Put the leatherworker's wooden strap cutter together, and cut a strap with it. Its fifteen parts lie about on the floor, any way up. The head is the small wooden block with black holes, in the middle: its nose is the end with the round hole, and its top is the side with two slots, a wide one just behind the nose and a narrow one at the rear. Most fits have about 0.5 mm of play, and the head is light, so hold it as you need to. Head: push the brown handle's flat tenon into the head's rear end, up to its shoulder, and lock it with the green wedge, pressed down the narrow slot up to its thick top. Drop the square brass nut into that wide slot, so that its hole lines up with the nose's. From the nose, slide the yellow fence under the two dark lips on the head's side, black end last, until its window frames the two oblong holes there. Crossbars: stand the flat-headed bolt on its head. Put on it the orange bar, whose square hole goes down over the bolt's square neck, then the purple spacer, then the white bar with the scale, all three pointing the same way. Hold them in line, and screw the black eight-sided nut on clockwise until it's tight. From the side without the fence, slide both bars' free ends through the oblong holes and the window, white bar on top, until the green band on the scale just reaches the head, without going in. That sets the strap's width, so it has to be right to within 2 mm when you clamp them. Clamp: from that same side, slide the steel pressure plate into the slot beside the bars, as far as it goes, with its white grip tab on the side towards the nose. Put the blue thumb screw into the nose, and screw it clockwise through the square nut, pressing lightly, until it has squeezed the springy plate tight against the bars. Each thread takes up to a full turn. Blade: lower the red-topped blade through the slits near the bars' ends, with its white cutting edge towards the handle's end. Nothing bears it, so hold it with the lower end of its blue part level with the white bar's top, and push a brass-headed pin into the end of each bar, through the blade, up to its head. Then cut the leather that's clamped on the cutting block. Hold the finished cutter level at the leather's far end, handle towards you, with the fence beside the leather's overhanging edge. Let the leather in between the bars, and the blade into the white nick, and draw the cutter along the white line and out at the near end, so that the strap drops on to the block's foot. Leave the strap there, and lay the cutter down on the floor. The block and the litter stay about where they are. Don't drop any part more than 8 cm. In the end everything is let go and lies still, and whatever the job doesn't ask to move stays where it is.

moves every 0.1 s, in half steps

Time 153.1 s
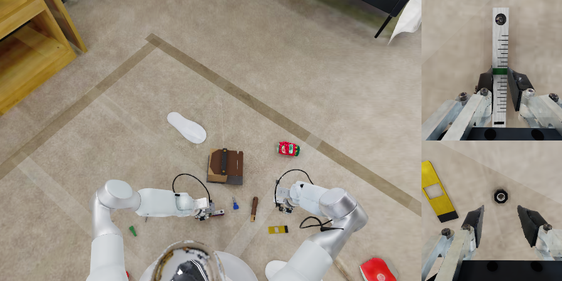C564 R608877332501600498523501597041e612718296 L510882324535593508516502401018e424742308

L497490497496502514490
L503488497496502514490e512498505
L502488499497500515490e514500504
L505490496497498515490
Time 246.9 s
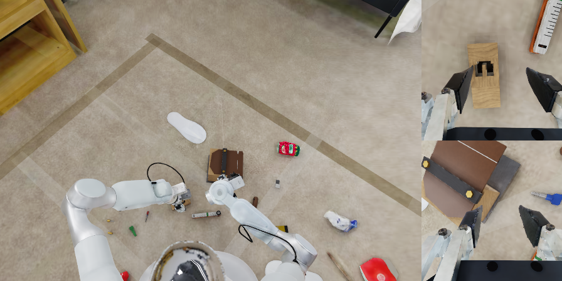C564 R531843358513590542547532418045e590778267 L474875335516599506535500406066e407731305

R494456536516486491500 L490506522496492520500e549488530
R489456536518486493500 L495502522497494515500e551482530
R487448543521484490500 L481506518496494520500
R485460531515486493500e508484522 L485506513497496515500
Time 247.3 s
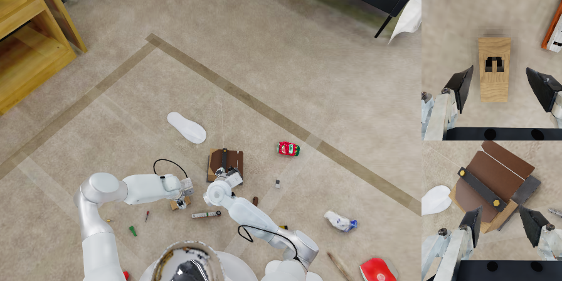C564 R529834366513583555557538428045e591776270 L473876338503600503539501408066e416729310

R486464530513488494500 L495502510
R491464529515488493500 Le526478515
R489464528515490493500 Le528474518
R491472521510492494500 L494500502
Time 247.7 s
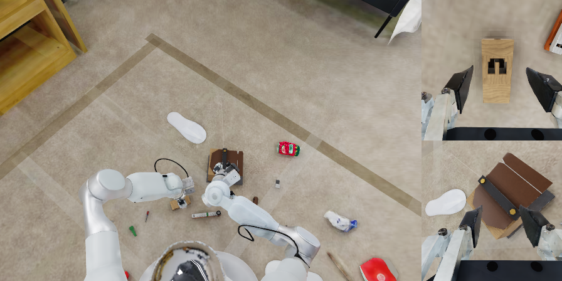C564 R528828371513576563564542436045e592774273 L473876339502600503539502408066e420727312

R492484512506494498500 L494502500
R493486511504496499500
R496486511506496498500 Le522480510
R495484512506496498500 Le524478513
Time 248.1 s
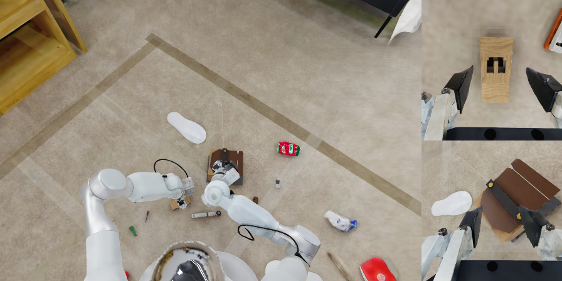C564 R527825374512574566567543440045e592773274 L473876338502600503540502408066e421726313

R495488510506496498500 L497498505
R495486510506496498500
R495488507504496499500
R495486510504496499500
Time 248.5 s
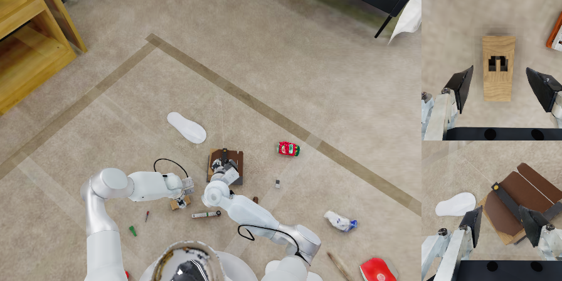C564 R526823376512572569569544443045e593773275 L472876338502600503539502408066e423725313

R498490507 Le514488507
R498494501 Le512490505
hold
hold
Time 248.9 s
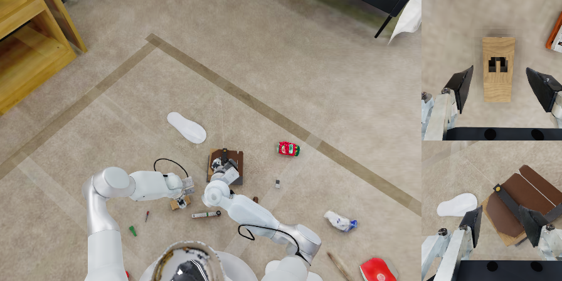C564 R526822376511571570570544444045e593772275 L472876339502600503539502408066e424724314

hold
hold
hold
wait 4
R495484515509494495500 L497522500
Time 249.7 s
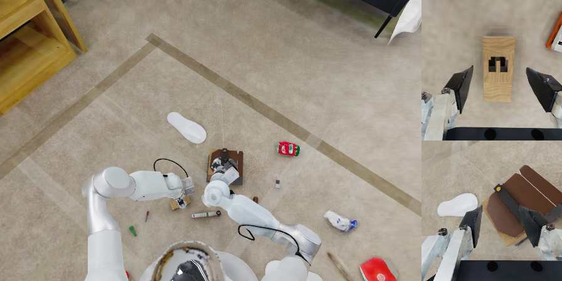C564 R526821377511570571570545445045e593772275 L472876339502600503539502408066e424724314

R492468531519490492500 L493542498
R487456543525486489500 L491548492
R485450547528484487500 L493538495
R490468532519490492500 L497520500
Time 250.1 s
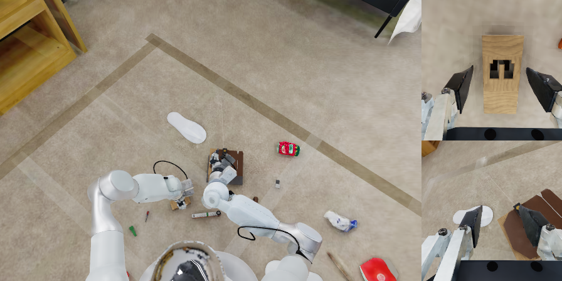C564 R523812385509556583578547460045e594771276 L471884339502600503540502408066e426730313

R492470531518490493500 L499520498
R489454543525486489500 L500524497
R495468531519490492500e500500500 L500518494
R489470525518490490500e499502498 L499508496500500500460
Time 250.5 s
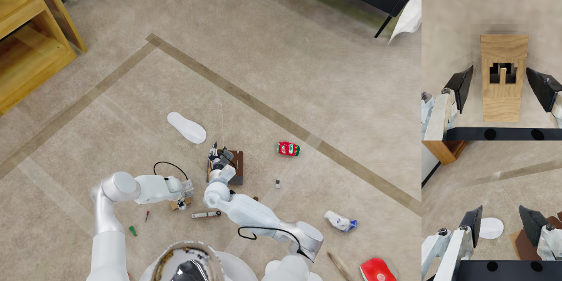C564 R521805391505542591584547474045e595770277 L471887339502600504540503408061e427732313

R478460529524484488500 L500502497500500500460
R466452528527480485500 L502472496499500498460
R467452523527480485500 L502440496499500498460
R463452518527478485500 L502418496502508499460
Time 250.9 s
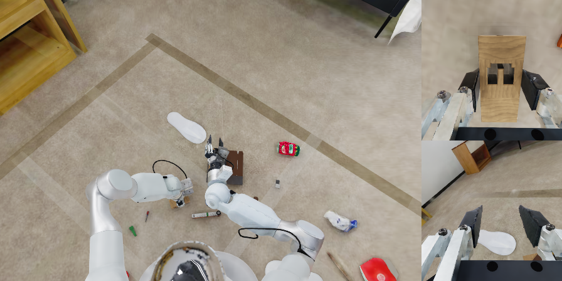C564 R513794396494524597591541496045e596768278 L471879339502600504539503408044e425726314

R463454515525478484500 L507412486502516496460
R463458513525478484500 L505436472503526495490
R461458510525478484500 L503458469505534493490
R459466501524478482500e504494502 L502472462504536492490
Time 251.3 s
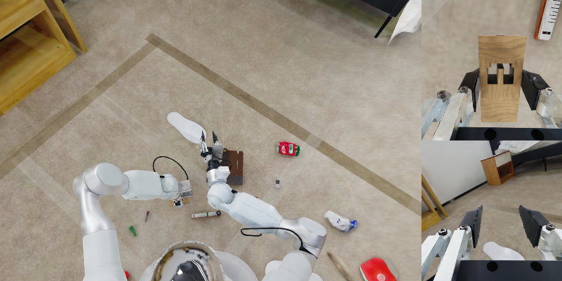C564 R506786398481508598594531515045e597765280 L472868338506600507523505403044e421715314

R455470494523476481500e504496502 L500470469506536492490
R454482486520476480500 L498470470505536493490
R455486484520476480500 L501470467505536493490
R452486480520476480500 L501470473506536492490
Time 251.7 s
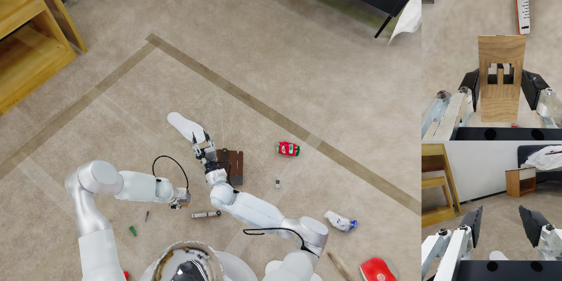C564 R494780394462495592592511539045e599763281 L473861334516598510493511401044e418706314

R452484480520476480500 L501470470505536493490
R454490476520476480500 L498470470506534495490e482472491
R457498474519476479500 L501470470506534492490e479474491
R459512467517474477500 L503470469506534492490
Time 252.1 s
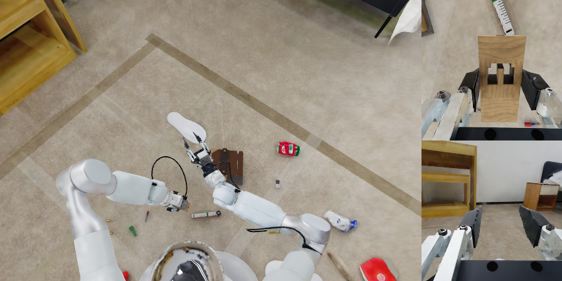C564 R484778389447490584585494553045e600761283 L474856330523597510471517406044e416701313

R460516463517474477500 L501470473505536493490
R464524460515476477500e507492499 L502470472505536493490
R462524459515474477500e507494499 L499470474508534494490
R468528459515474477500 L501470473506534492490
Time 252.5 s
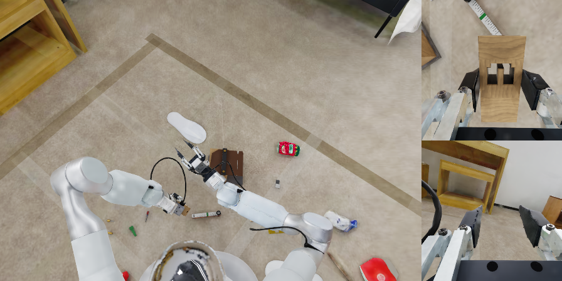C564 R474782378427491568567471568045e602758284 L475849326531595508446525420044e416693311

R472530461515476477500 L499470472505536493490
R478538458513476476500 L499470474508536494490
R481544453513476476500 L502470475508534494490
R491552455512476474500 L502472472505534493490
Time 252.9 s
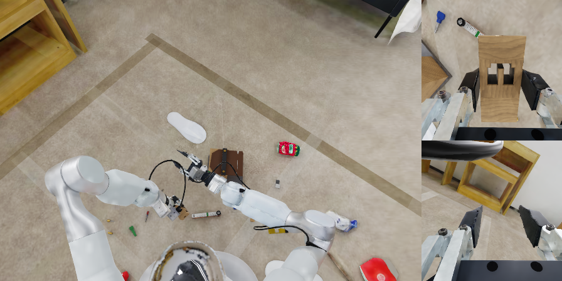C564 R469790368415499553548454575045e604755285 L476843322537593504428532438044e415687310

R494556456509476474500 L502472475505534493490e489478491
R502536477507486484500 L500482484505520496490e491488492
R502536475507486484500 L503480485503520495490
R498548460510480478500 L503474479505530493490
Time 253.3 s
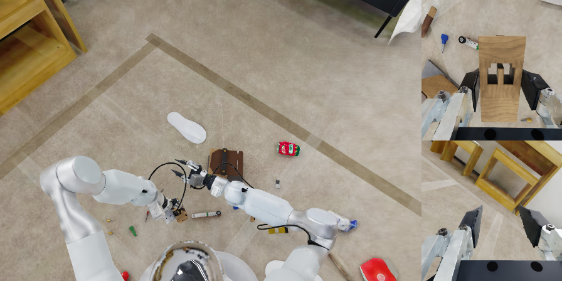C564 R468798362410507543532445577045e605753286 L477839319541591500420536452044e414684309

R501536473507486484500e503500497 L501482486505520496490
R505540475504486483500e503500497 L501482483505520496490
R508550467507482478500 L502476477505528493490
R509540477507488484500 L503480485503520495490
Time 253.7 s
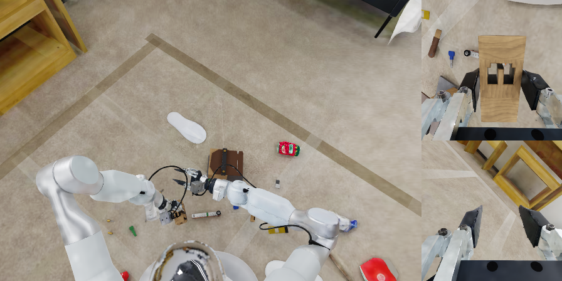C564 R469809353407519531512436576045e606751286 L478834316544589496414541471044e414680307

R516540479505488485500 L501482486505518496490
R522552471506482479500 L502478480506526495490
R524548479504486480500 L503480482503522495490
R527544482504488480500 L503482485503520495490
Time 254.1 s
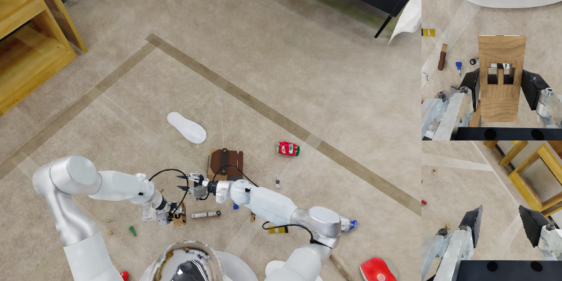C564 R472818347407530522496433574045e607749287 L479830313546588491412545486044e414677306

R530552474506484479500 L501480483505524493490
R532550478504486480500 L503480485503522495490
R532552478504486480500 L501482486503520497490
R532552476506486479500e505500496 L502484487505518496490
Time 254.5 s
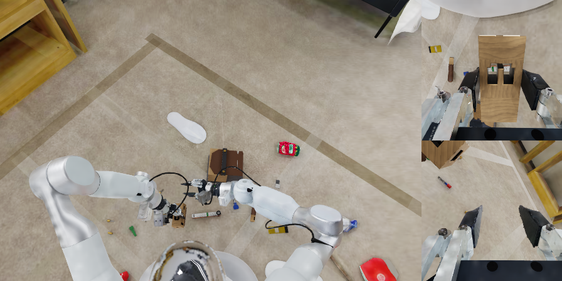C564 R478829341411543513477432570045e608747288 L479826310547587487412548502044e414675305

R532548478504488480500e503502495 L505484488503516495490
R518526490502494490500 L504490489500508497490
R517520496501494492500 L502496496
R520524493502494490500 L503498497
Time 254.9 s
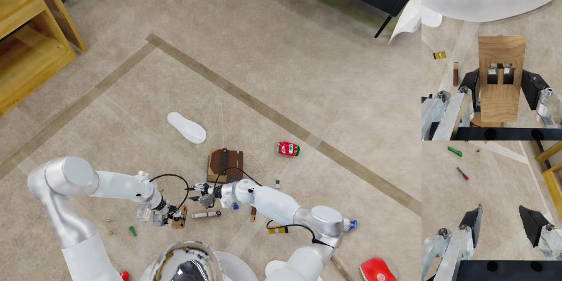C564 R483835338414551508467433567045e608747287 L480825309548587485413549507044e414674305

R520522496502494490500 L503500497
R518518493501496492500
R514514498502496493500
R513512497502496493500
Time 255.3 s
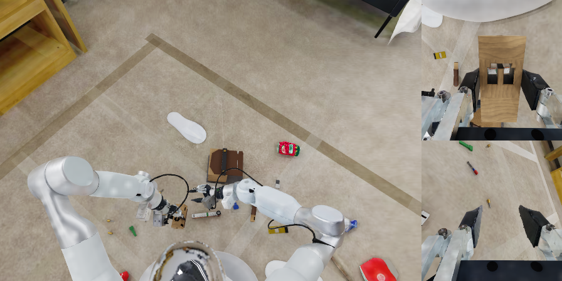C564 R486838337417555506462435565045e609746287 L480825309548587485413549507044e414674305

R510510497502496496500
R510510497502498496500
R512512498500498494500
R510510499
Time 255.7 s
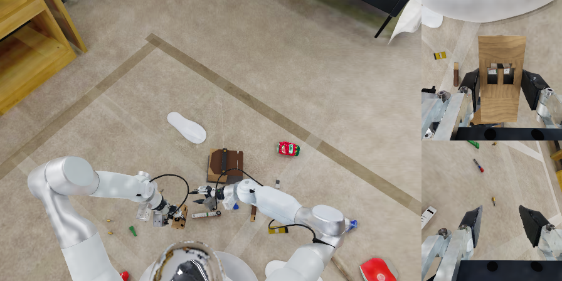C564 R488841336418558505458436564045e609746287 L480825309548586485413549507044e414674305

R504504502
hold
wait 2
R525518495502494490500
R548538488504488480500
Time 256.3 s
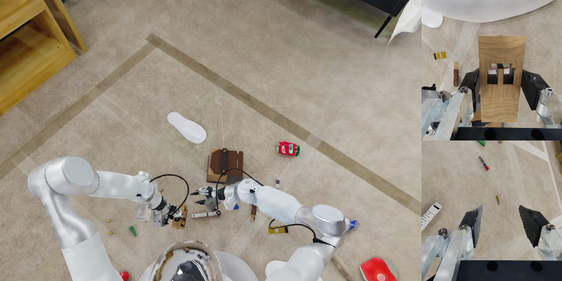C564 R491844334421562503453437562045e609745288 L480825309548586485413549507044e414674305

R558544488505486478500
R559542489503488479500
R560542491503488479500
R562542489505488478500
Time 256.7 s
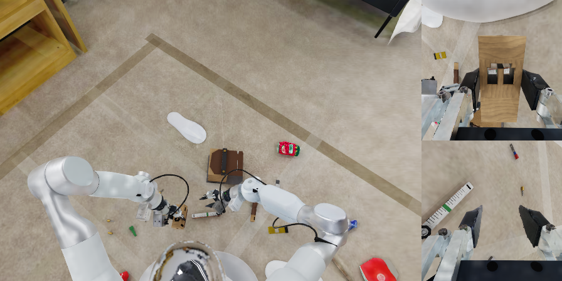C564 R503853332432573498438444555045e610742288 L480825309548586485413549507044e414674305

R537526495502492487500
R537524495502494487500
R552534493503490482500
R562540489502488477500
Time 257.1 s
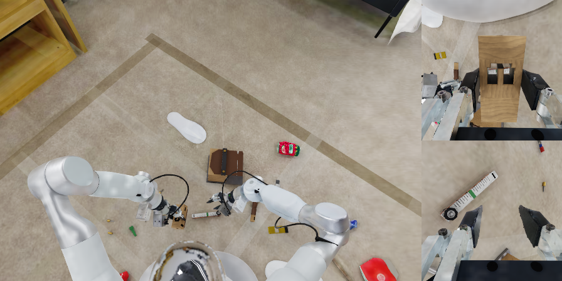C564 R513859329441581495428451549045e611741289 L480825309548586485413549507044e414674305

R539524496501492486500
R538520499502494487500
R554526496503490482500e506498495
R569530494505488478500
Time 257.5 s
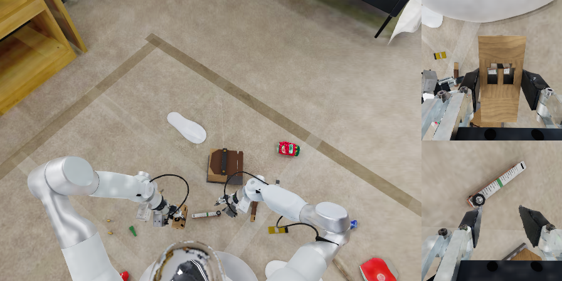C564 R523865328452588492419460543045e611740289 L480825309548586485413549507044e414674305

R541518499502494487500
R544514499502494487500
R561516504503492482500
R574516503503492479500
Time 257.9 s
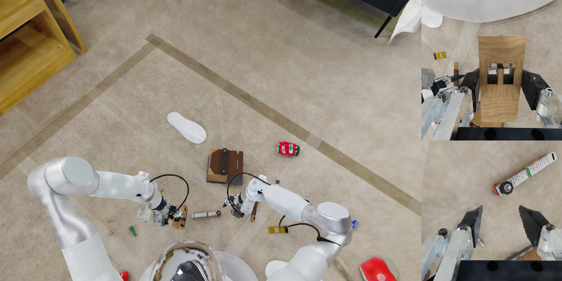C564 R535869328463593492413469537045e612739289 L480825309548586485413549507044e414674305

R548510504501494486500
R548510504501494486500
R561514504503492482500
R572516504503490479500
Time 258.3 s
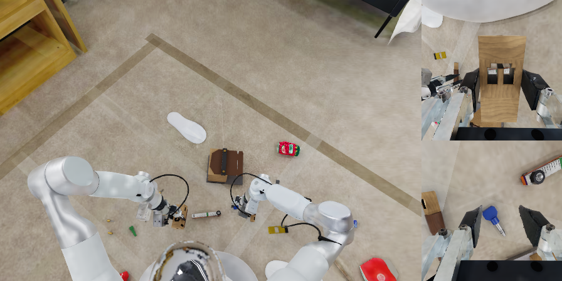C564 R546871328475597492407479531045e612737289 L480825309548586485413549507044e414674305

R548510504501494486500
R548508504502494487500
R558510503503492485500
R562512502501494483500
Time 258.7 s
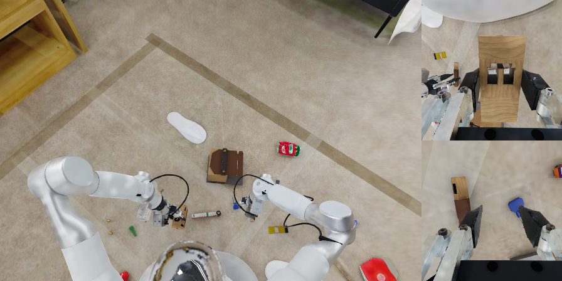C564 R558874329486599492404489526045e613736289 L480825309548586485413549507044e414674305

R551510504501494486500
R527506504501496492500
R521504503500498494500
R523504502502498493500
